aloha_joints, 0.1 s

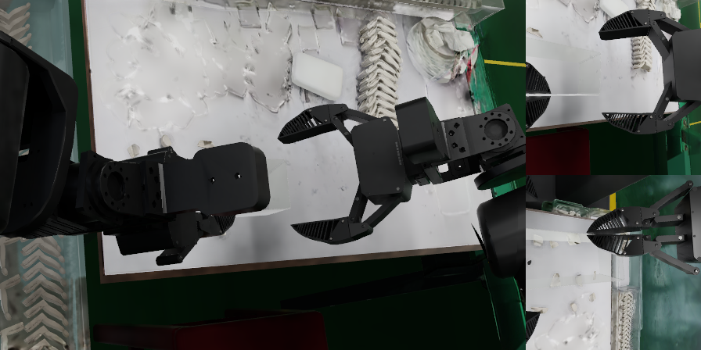R joints 49 -72 -46 -117 -31 7 80, 306 -323 107, -1 70 -72, 100 0 -1, 94. L joints -66 10 -72 -116 72 63 13, 280 -252 110, 7 -77 -64, -100 -1 -9, 2. Camera 156 -3 697, 24 -45 -86, -13 -89 43
[-1.157, 0.174, -1.265, -2.031, 1.260, 1.100, 0.226, 0.02, 0.856, -1.254, -0.807, -2.042, -0.550, 0.122, 1.394, 1.00]

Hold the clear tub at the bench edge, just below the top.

[-1.157, 0.174, -1.265, -2.031, 1.260, 1.100, 0.226, 0.00, 0.849, -1.242, -0.842, -2.031, -0.554, 0.129, 1.434, 1.00]
